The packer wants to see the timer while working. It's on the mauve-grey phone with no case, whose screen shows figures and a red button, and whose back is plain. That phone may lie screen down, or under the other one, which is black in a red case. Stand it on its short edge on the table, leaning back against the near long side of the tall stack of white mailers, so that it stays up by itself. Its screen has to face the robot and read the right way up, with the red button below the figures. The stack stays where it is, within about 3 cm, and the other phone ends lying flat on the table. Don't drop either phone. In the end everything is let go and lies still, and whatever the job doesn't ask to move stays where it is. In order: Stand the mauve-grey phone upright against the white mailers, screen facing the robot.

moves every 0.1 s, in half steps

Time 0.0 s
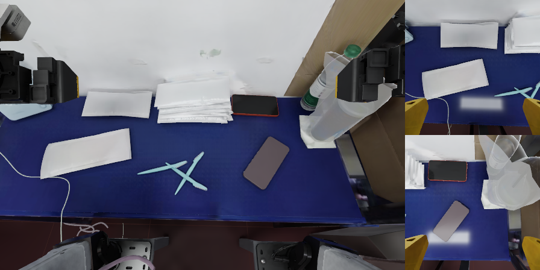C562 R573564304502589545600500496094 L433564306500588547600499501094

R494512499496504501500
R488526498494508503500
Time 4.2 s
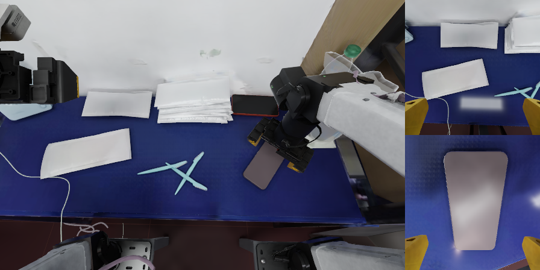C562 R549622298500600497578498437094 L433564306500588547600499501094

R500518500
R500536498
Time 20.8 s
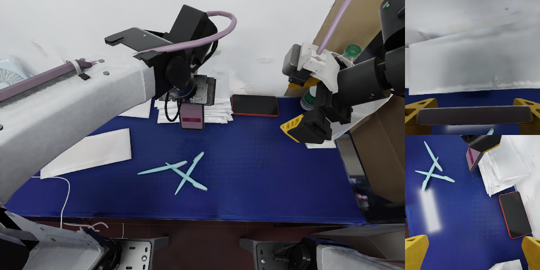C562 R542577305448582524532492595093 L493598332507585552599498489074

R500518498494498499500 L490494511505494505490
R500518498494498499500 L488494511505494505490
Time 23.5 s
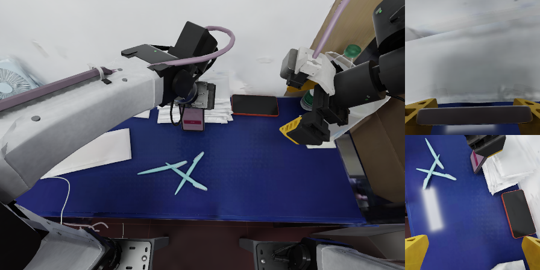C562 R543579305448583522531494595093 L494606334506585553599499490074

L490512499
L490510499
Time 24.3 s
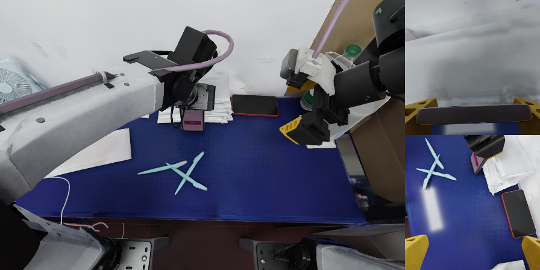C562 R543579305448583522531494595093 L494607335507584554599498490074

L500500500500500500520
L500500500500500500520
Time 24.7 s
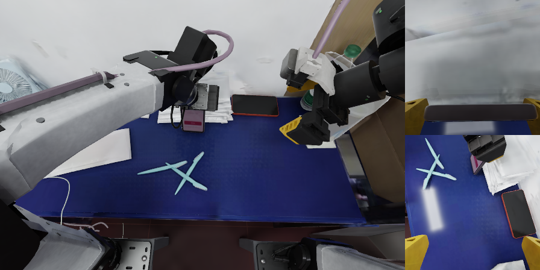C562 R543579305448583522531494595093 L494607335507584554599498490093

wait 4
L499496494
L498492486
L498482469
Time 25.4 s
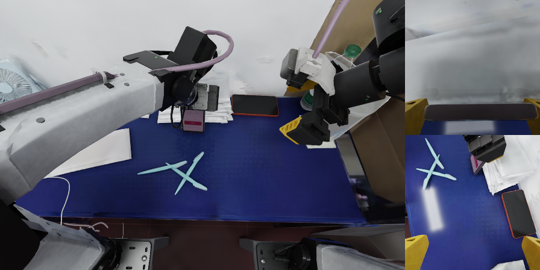C562 R543579305448583522531494595093 L494607334507584554599499490093

L496470455
L496444443
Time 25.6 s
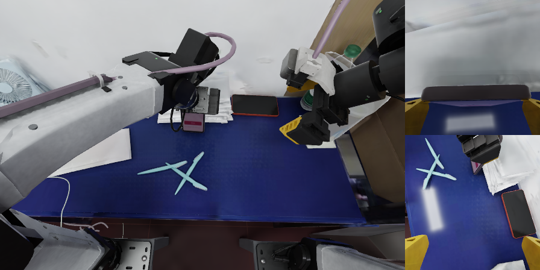C562 R543579305448583522531494595093 L494606330507585552599499489093

L492426440
L490412442506498499500
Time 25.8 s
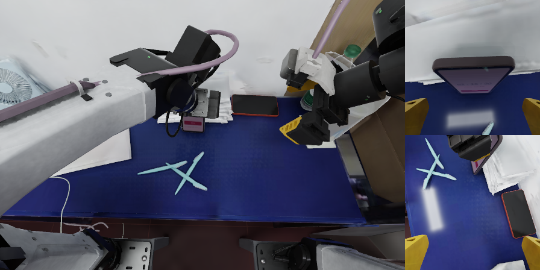C562 R543579305448583522531494595093 L494603326507586551599499488093

L491402450508496497500
L496408469511496495500
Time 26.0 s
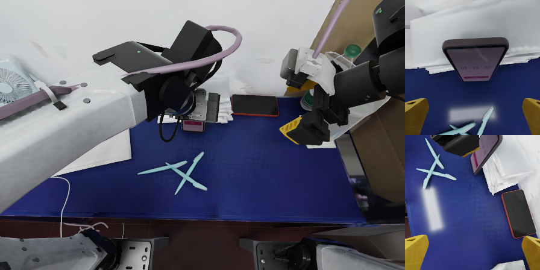C562 R543579305448583522531494595093 L493596320506587550599500488093

L500418482513496494500
L497446492511496495500
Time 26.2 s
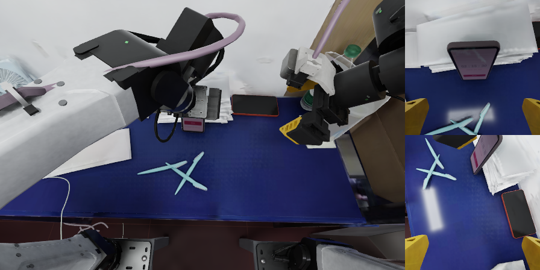C562 R543579305448583522531494595093 L493592318507586551599499489093

L497464495508498497500
L496472499508498499500
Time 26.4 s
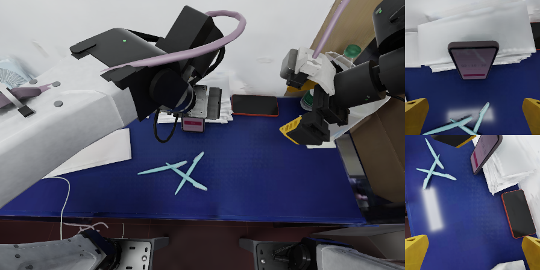C562 R543579305448583522531494595093 L493591318507586551599499489093

L496472499508498499500
L496472499508498499500
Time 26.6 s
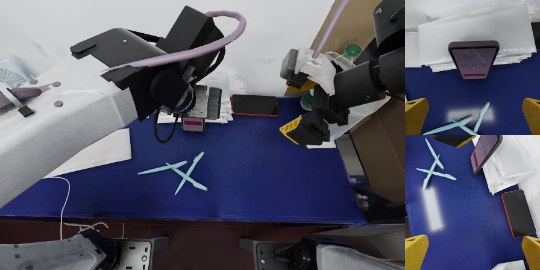C562 R543579305448583522531494595093 L493591318506586551599499489093

L498472500508498499500
L498472500508500497500
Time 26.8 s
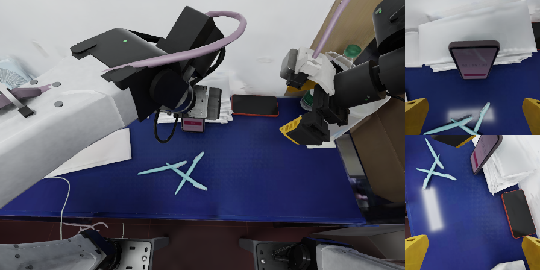C562 R543579305448583522531494595093 L493591318506586552599499490093

L498472500508500497500
L498472500508500497500
L496472499508498497500
L496472499506498497500
L498472500508500497500
L498472500508500497500
L498472500508500497500
L498472500508500497500
L498472500508500497500
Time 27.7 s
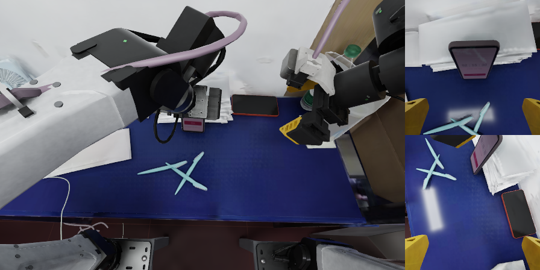C562 R543579305448583522531494595093 L493591318506585552599499490093

L498472500508500497500
L498476502506500499500
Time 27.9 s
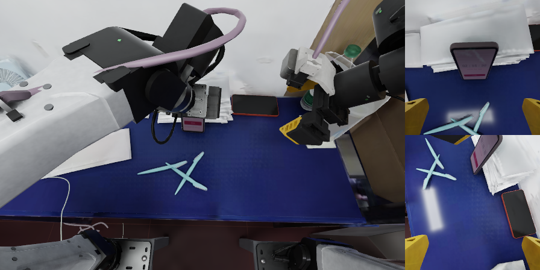C562 R543579305448583522531494595093 L493590318507585553599499490093

L498484502
L500494502
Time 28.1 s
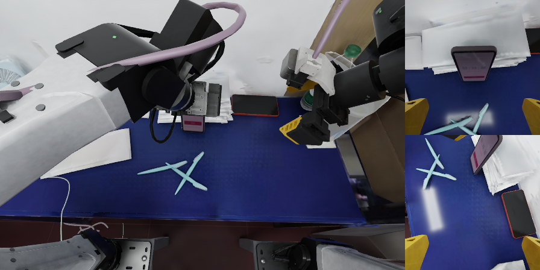C562 R543579305448583522531494595093 L493588318507584554599498490093

hold
hold
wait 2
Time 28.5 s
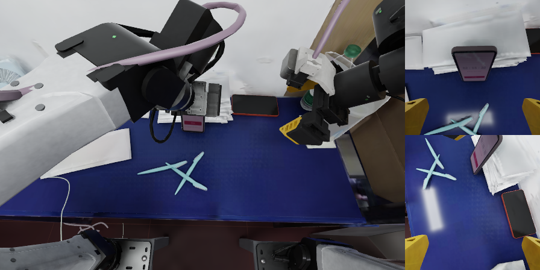C562 R543579305448583522531494595093 L493588318507584554599498490093

hold
hold
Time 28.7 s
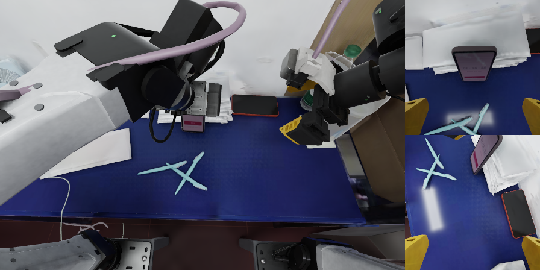C562 R543579305448583522531494595093 L493587318507584554599498490093

hold
hold
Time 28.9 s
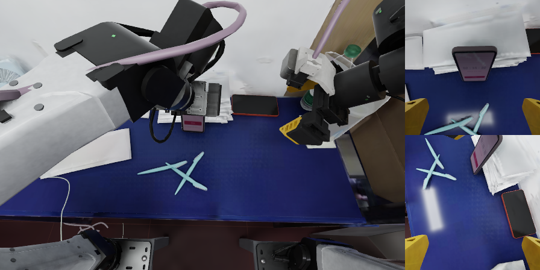C562 R543579305448583522531494595093 L493587318507584554599498490093

hold
hold
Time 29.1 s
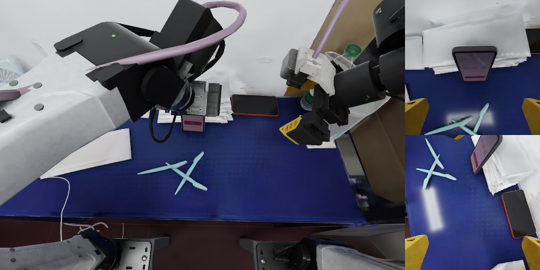C562 R543579305448583522531494595093 L492587318507584554599499490093

hold
hold
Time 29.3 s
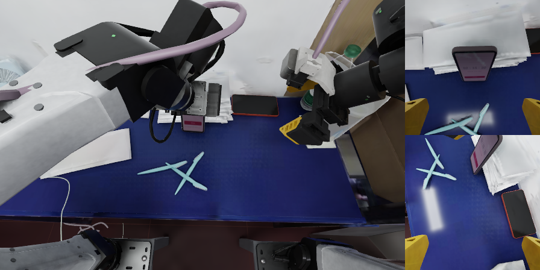C562 R543579305448583522531494595093 L492587318507584554599499490093

done
